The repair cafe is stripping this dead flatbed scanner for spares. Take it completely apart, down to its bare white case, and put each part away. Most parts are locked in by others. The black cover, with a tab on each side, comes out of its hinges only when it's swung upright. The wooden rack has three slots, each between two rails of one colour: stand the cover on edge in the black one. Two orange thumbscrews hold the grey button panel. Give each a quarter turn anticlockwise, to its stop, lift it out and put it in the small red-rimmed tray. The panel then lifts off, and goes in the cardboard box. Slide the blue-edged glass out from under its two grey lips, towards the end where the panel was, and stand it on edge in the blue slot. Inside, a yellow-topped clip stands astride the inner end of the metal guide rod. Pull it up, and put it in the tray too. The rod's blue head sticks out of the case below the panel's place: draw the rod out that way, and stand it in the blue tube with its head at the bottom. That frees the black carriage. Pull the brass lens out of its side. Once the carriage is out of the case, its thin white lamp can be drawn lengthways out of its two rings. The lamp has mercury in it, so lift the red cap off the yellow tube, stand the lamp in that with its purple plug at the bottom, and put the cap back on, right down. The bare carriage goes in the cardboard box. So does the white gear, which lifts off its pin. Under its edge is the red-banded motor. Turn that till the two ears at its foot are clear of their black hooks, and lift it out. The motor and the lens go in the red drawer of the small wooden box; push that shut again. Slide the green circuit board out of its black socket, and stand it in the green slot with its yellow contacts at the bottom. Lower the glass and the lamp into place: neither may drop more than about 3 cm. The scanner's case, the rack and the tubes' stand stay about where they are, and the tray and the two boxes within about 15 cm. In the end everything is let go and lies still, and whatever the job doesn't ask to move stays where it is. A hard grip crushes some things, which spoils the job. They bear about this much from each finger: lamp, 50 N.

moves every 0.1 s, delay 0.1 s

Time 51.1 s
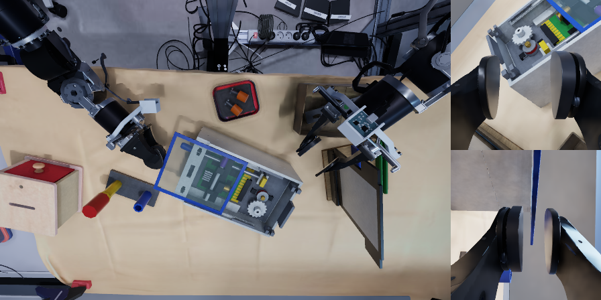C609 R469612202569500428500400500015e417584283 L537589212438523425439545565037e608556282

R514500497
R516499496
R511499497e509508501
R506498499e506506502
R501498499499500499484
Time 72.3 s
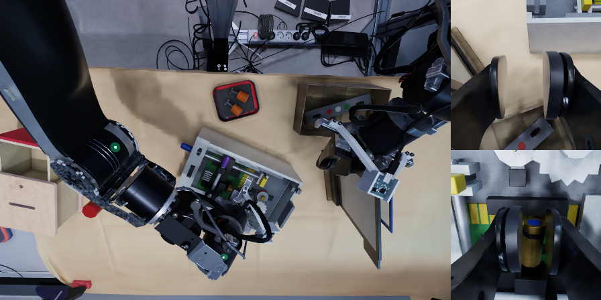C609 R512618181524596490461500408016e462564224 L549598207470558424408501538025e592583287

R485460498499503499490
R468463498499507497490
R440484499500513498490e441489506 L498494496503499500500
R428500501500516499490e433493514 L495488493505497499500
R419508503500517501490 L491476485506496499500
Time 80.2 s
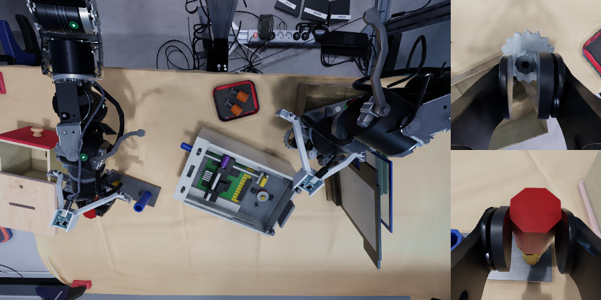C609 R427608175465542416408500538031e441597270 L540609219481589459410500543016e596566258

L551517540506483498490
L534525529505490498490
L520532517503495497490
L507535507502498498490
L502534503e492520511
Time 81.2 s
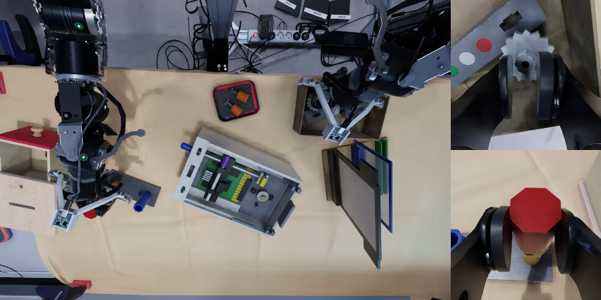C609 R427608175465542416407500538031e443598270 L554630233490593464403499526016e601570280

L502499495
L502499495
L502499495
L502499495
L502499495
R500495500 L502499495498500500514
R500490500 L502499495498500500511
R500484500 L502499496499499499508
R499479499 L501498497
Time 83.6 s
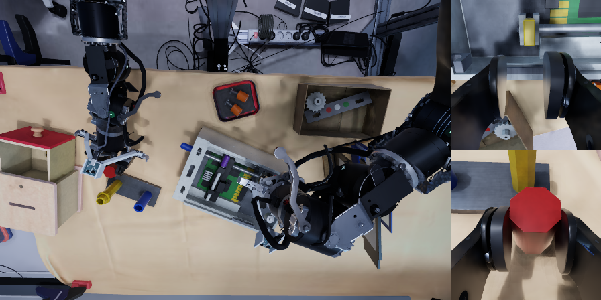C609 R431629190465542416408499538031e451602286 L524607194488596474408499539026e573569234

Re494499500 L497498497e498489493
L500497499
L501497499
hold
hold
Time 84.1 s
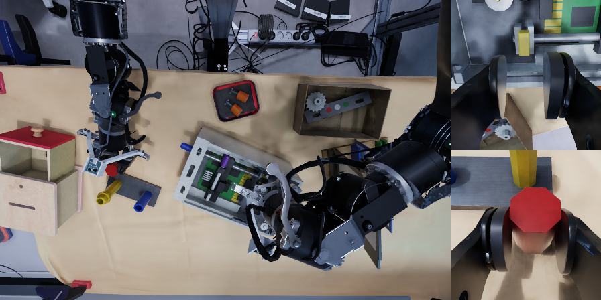C609 R431630190465542416408501539031e451602286 L523606192488596475408499540026e572566231

hold
hold
hold
R500501500501500500520 L499506498
R500501500501500500520 L499513496
R500500500500500500517 L499519496
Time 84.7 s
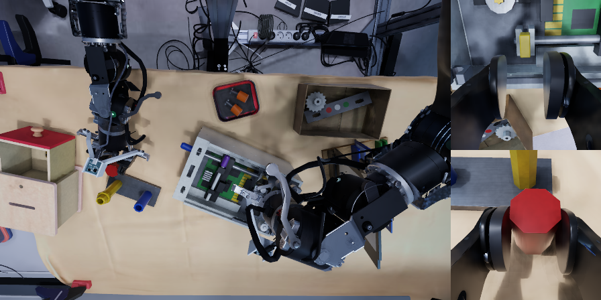C609 R431630190465542416408500538040e450602287 L523606191488596474408499540026e571566231

L499524498
R503495506 L499522500
R505490511 L500520501e498505502
R512478520 L500512501e499502501
R517471528501498500500 L501506502
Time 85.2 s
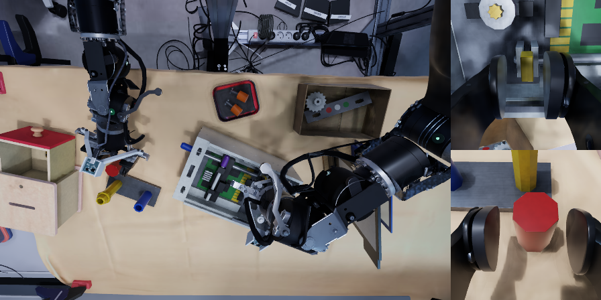C609 R432626192465542416408501539049e450601288 L523614190488596474408499540026e570569232

R534463517500489501495e492496519 L501502500500499499474
R546460504501481502495 L500502500500499499474
R550460495500478502491 L500502500500500500487
R547458491498478502494 L500502500500500500492
R534468491498484502495 L501502501500500500492
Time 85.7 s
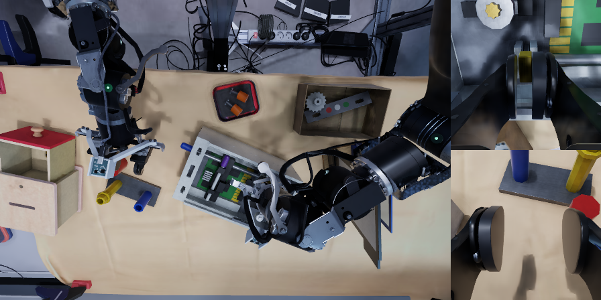C609 R451610197486544411401499515041e446600293 L522615190488596474408499540009e570569232

R522477493498490501500 L501502501500500500492
R510489496499495500500
R504494498
R501498499
R501498500
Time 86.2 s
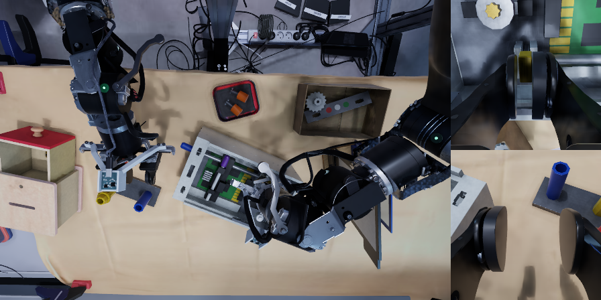C609 R459603195496543410400498503038e444600289 L522615190488596474408499539009e570569232

R501498500
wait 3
L500497501
L500493501
L500488500
L499483499
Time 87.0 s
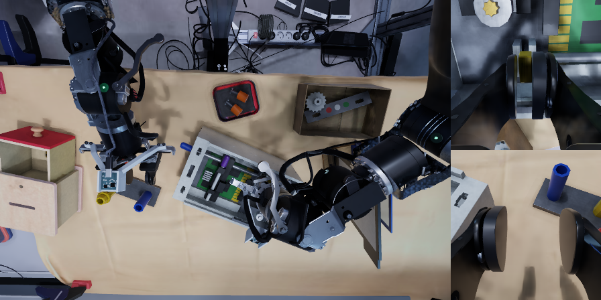C609 R459602195497542409400498503038e444600289 L522614190488596475408499540009e570569232

L500473499
L500466499
L500467510501505503492
L498470517500510506492e518481501
R507501496502499499500 L499486537501519509492e530492514
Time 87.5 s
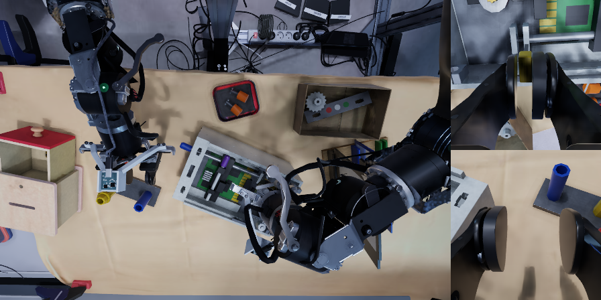C609 R459602195497542409400498503038e444600288 L521604194485596478410496544009e573565232

R513503493504497498500 L501499549501526511492
R530504484507494494500 L497512558504526512492
R544508477510491491500 L492519559505523512492
R557507470511488489500 L480525552505518510492
R560506468512488489500 L472531547505514508492
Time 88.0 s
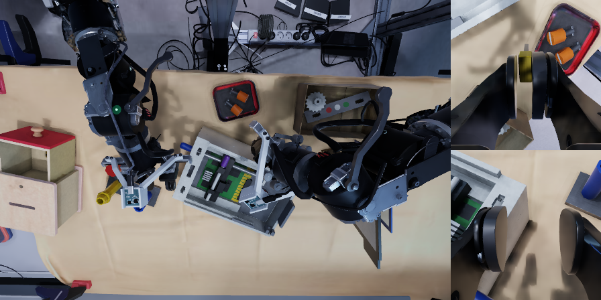C609 R471606190509554416400505493038e448600277 L517606217460591492438480576009e583568241

R564503472513487493500 L466534541505512507492
R567501476514486497500e525485444 L463535542505512506492
R570497484514486505500e525478442 L473535528504508504492e481533516
R569495489513486512500 L484536517503505503492e485530520
R567491493512485513500 L493529507
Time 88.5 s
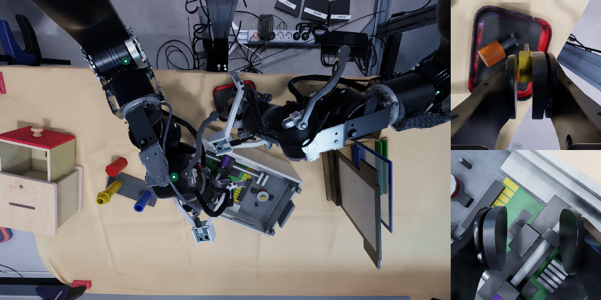C609 R501611181526574438404511474038e460594253 L504623233452587504455471584009e578580247

R564490496512486513500 L498521505
R548491497507490510500e528466464 L499510501
R534492497504493507500e512469470 L499503500e495508508
R514495497501497504500 Le496507506
R503496495
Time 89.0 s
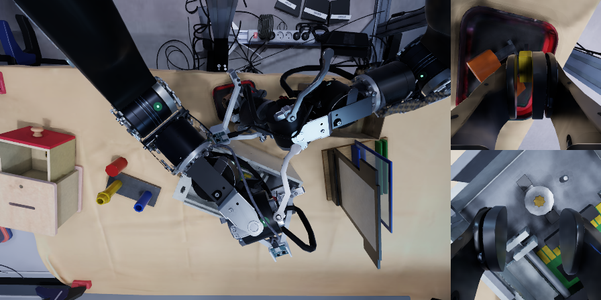C609 R524609181522587456410501457038e474581236 L503629234450587505455469584009e576586252

R501498498
hold
hold
R502505498 L500500499500500499514
R501510497 L501500499500500499514
R500516496 L500499499500500500511
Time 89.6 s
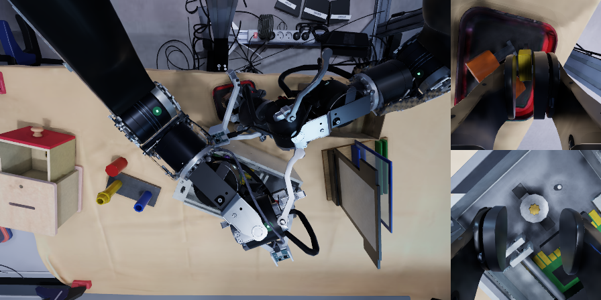C609 R524609179520586454409499458038e474579234 L502630234450587506455469584016e575587253

R500519495e495497496
R501521499e494497496 L502492499
R497518499 L505485499
R495513496 L517474496495494510506
R497513499 L529467488490487519506
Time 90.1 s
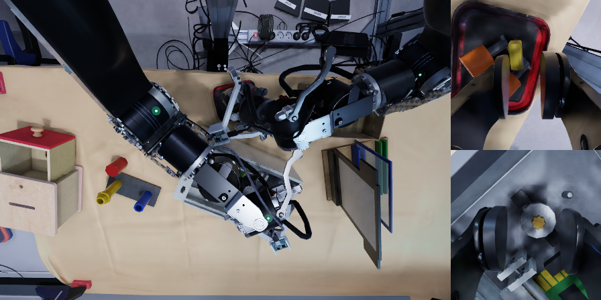C609 R525616177521586454409500458038e473579234 L503626235448585505455468584022e578585255

R499509501 L544471487488482523510
R500506502 L551478491489480525508
R500503502501500500462e495495495 L553481493490479525511
R500502501501500500462e494495494 L554484495491479524508
R498502500501499501472 L542492498494484518507
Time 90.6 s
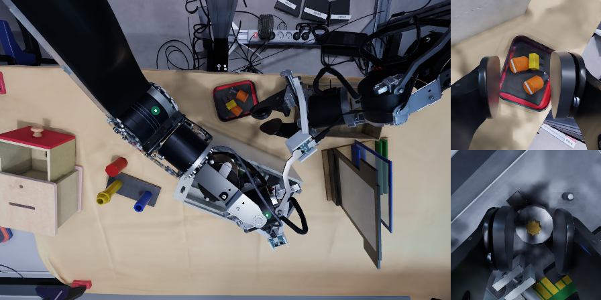C609 R525619177521586454409500458029e473579234 L518608226418547467448464578038e599573276

R499501500500500501472 L532499501498489511500e511481524
R499501500500500500472 L515501503500496505500
L507503503
R499500500500493500490 L502502502
R500501500500486500490
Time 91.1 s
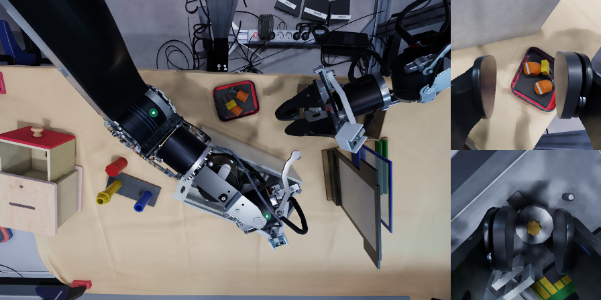C609 R525619177522586455410500456028e472578233 L528607226417533455445458572043e604565286

R499501500500478500490
R499500500500473500490e483488489
R499500500500472500490e484485488
R498500500500472500490
R498500499500473500490
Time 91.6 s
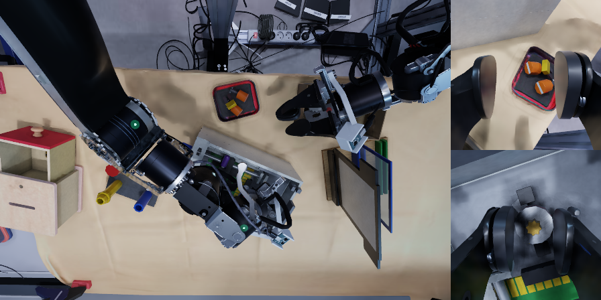C609 R526619178539586468437499422028e467574229 L529606226417533455445459572043e604565286

R499500499500473500490
R499500499500477500490
R499500499500482501490
R497501498500492502490
R497501498
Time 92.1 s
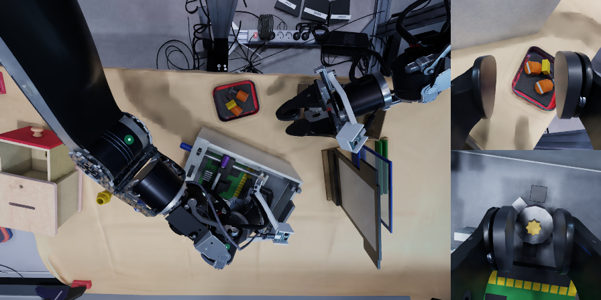C609 R526619178550586487474501404028e467568226 L529606226417533455445459572043e604565286

R498501499
R498502499
R499501499e498496498
R499501499
R498501499
hold
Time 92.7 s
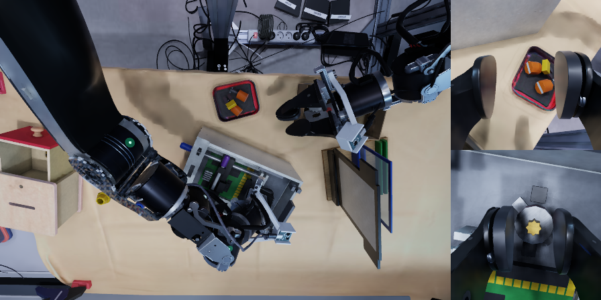C609 R526619178549586487475500403028e467566225 L529606226417533455445459572043e604565286

hold
R499494499
R499490500
R499484500
R500480500
R497467499
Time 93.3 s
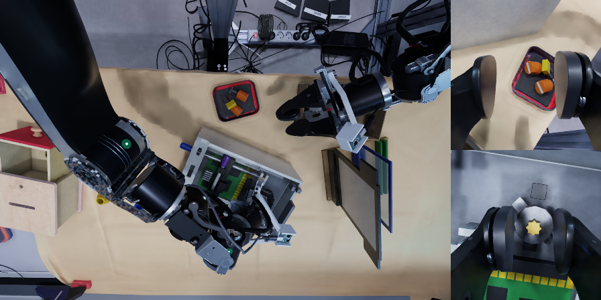C609 R525616178547587487473500404028e465565224 L529606226417533455445459572043e604565286

R497456500500500498490e483479491
R473463500501506498490e463484496
R447478500501512500490
R428494501503516501490
R425499503505517501490
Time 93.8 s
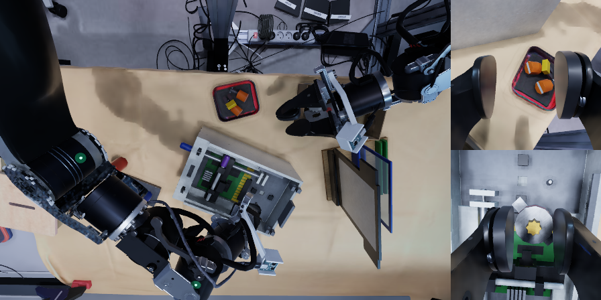C609 R513602178545587482462501408028e452560224 L529606226417533455445459572043e604565286

R427499505505517500490
R429498505504517500490
R429499506504517500490 L496499494
R429500507504518500490 L491497487500500499500
R428501508504519501490 L480492468499500498500
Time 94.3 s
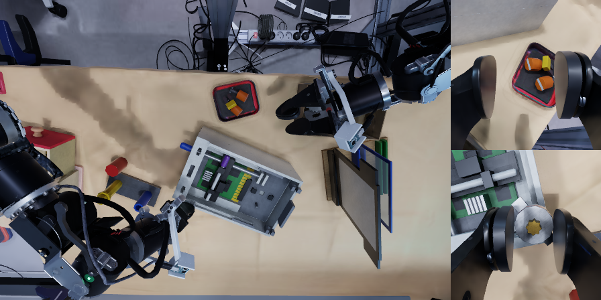C609 R478603179537590476435506424028e428560234 L528608226417535456444459572043e603567284

R429502510504520502490 L471487453498500499500
R430504512503520502490 L461483441498499497500
R431505514502521502490e472499533 L456481437499498494500
R431505515502522502490e476499533 L451482442504496487500
R432506515502522503490 L450485446509493479500
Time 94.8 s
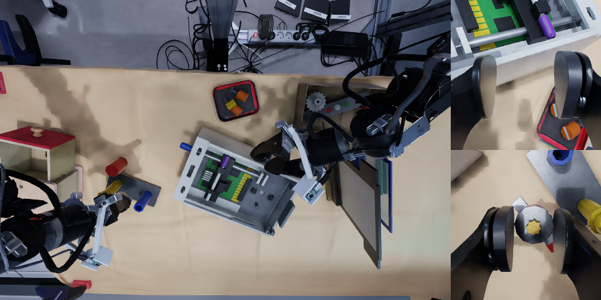C609 R443605182523592469412506452028e413558247 L517607203426549455435464567043e590579266

R431506516502522503490 L450490457513492474500
R431505515501522503490 L451487462512492474500
R432503518501524502490 L454488468512493473500
R433501521500525501490 L458490471512492472500
R436501523500526501490e490499524 L464489477509495478500e429464463
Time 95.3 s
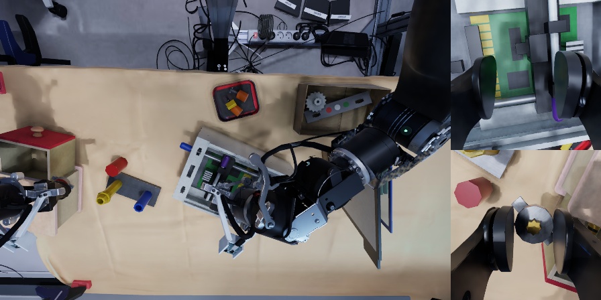C609 R409608190504594466400501491028e405555259 L502610186468588465411486544043e562574232

R439503525500526501490e493501522 L470489483506497484500
R464519517500516499490 L480492492503499492500
R484532508500507499490 L489495497
R499537499 L495496499
R507539496 L499498499
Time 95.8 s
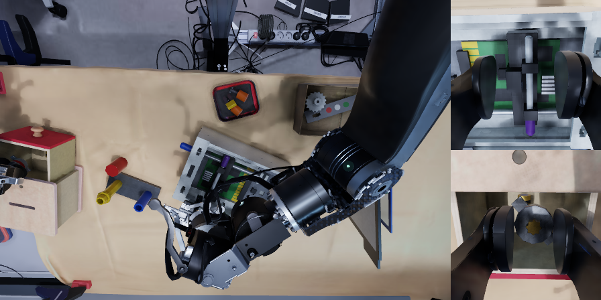C609 R386614197490594466403498523028e403556265 L493607181487595473408499539043e541564223

R508533496 L500498499
R508527496e512518491 L500498499
R508515496e508512494
R509506496499499497490
R507501496
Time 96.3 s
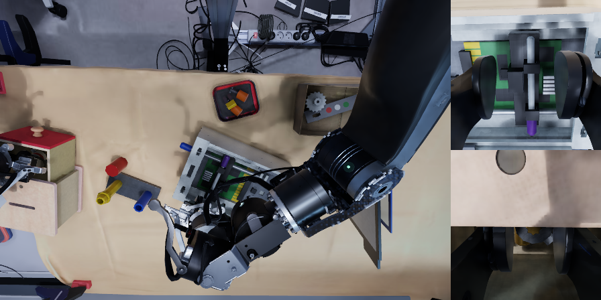C609 R386626197490594468403498522028e407563262 L493607180487595472408499539043e541564223

R506500496
R506500496
R506499496
R505499497
R503499498
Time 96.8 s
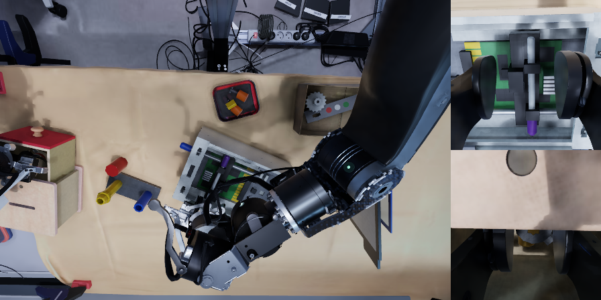C609 R387626196492594467402499522028e407563262 L493607180488595472408500539043e541564223

R502500498
hold
hold
hold
hold
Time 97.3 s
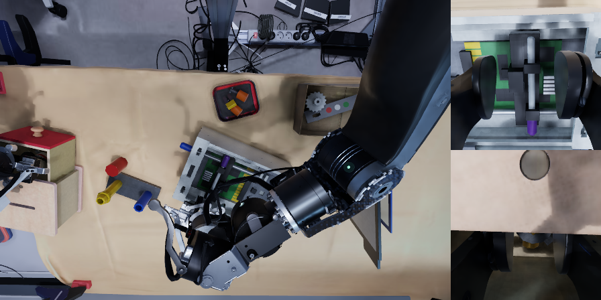C609 R388627196492594467402500521028e407564262 L493607180488595472408500539043e541564223

R500500500500500500514 L501506500501500500500
R500500500500500500510 L501512500503500499500
R500500500500500500508 L502518500504500499500
L499521501504500499500
R500492501 L498522503503500500500
R500485502 L497521503
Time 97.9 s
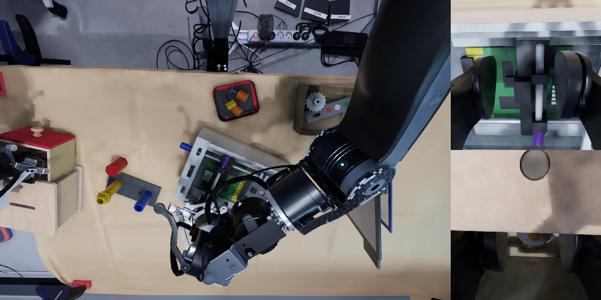C609 R388626196493594466402500521038e407563262 L494612179490596475408500539043e540565223

R501469504 L497519503
R496457508 L498517503
R496468510492503505500 L498511503
R496486512484507508500 L498506503
R500511521483508510505e493503545 L498503502501500500460
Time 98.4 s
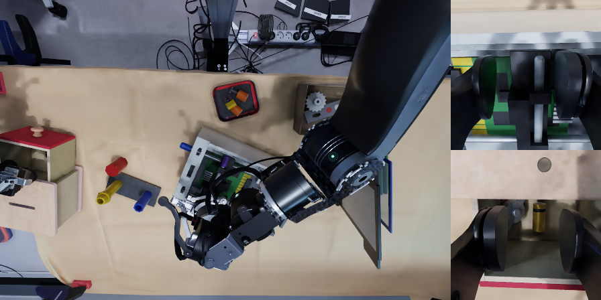C609 R390612195490590457403501524038e403558270 L494618179489596476408500539043e538568225

R500524525483508511505e500514543 L498503502500500500460
R504531530480508510505 L499503501500500500471
R508535536480508509500 L499503502500500500471
R510532542485506506500 L499503502500500500471
R511528544489505503500 L499503502
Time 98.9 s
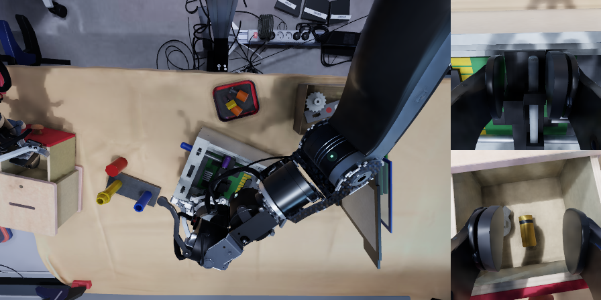C609 R389617203467560427408496539043e403564289 L494618179489596476408500539029e538568225

R510525544492504502500e520522542 L499503501
R510525546495504501500e523521541 L500503501
R507529535498502498500 L499503502
R505532523502500497500 L499503501
R500533505507498495500 L500503501
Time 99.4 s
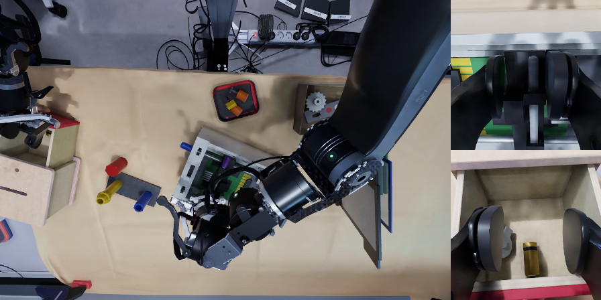C609 R391616212462535414408498540043e409572302 L494618179490596476408500539029e538568225

R499533494511496494500 L500502501
R498530486512494495500 L499502501
R497527483511493497500 L500502501
R497525481510493498500 L500502501
R498525480510493497500 L500502501
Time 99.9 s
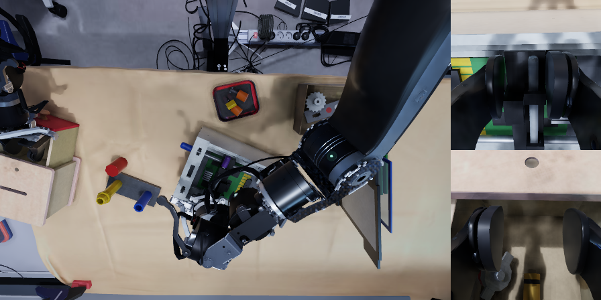C609 R388618202471537412405499531043e409573295 L494618179490596475408500539029e538568225

R500500500500500500500 L500500500
R500500500500500500500
R503512505504498499500
R500508505503500500500
R501506505
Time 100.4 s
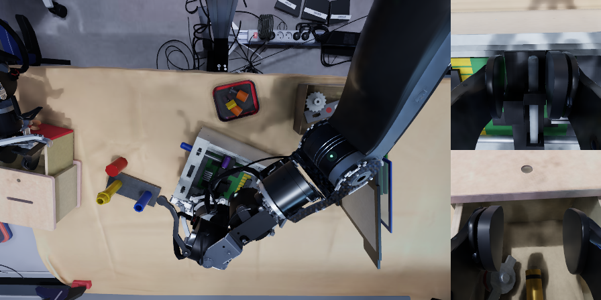C609 R387615199472532410404500529044e409573293 L494618179490596475408500539029e538568225

R501506504
R501506504
R501499504
R501491504
R501480504
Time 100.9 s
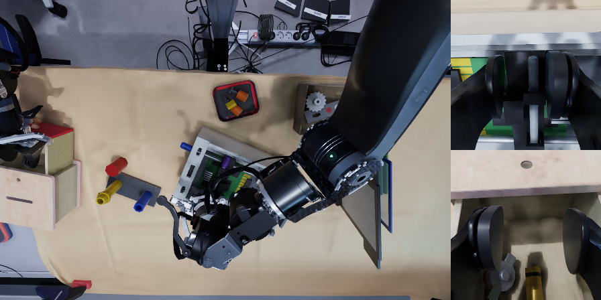C609 R387615200472534410405499530044e408572294 L494618179490596475408500539029e538568225

R501472503
R502473514501500500500
R506480528502501500500
R509492540505501500500
R511499545506501499500
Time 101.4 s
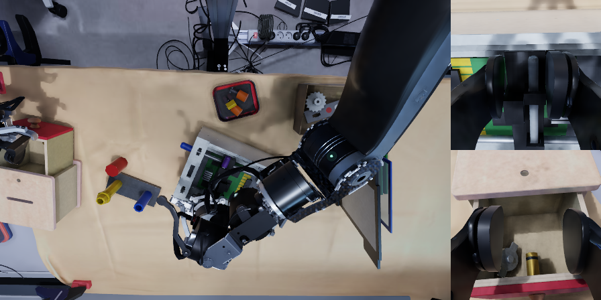C609 R389606208471538412405500532044e405563302 L494618179490596475408500539029e538568225

R510502547506501499500e509486538
R510503547506502499500e513490540
R507516538505500498500
R505527526504497498500
R500533513503496499500
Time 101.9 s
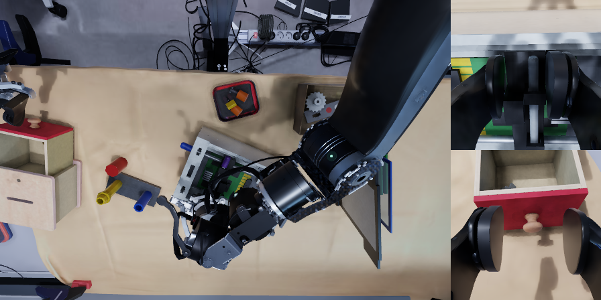C609 R394609227472546416405499531044e407557316 L494618179490596475408500539029e538568225

R500536505502494499500
R499533495500494500500
R498530491499495500500
R497517479498497500500
R494505469
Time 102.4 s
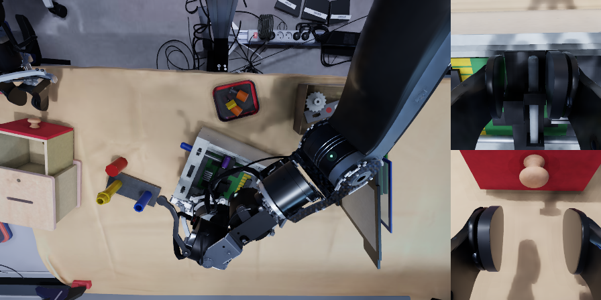C609 R393626229481550416402499522044e409564312 L494618179490596475408500539029e538568225

R493497462
R493496462
R493496462
R494495462
R493495461
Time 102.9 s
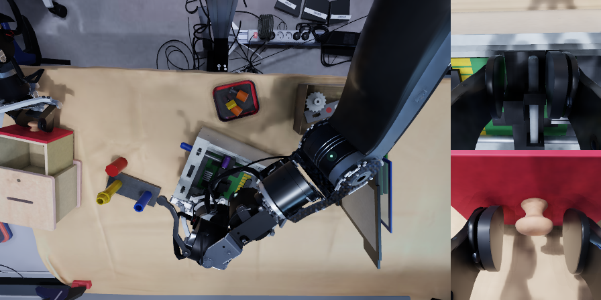C609 R391629215481550416402499522044e409571302 L494618179490596475408500539029e538568225

R493495461
R493494462
R495494464
R497495472
R499495480
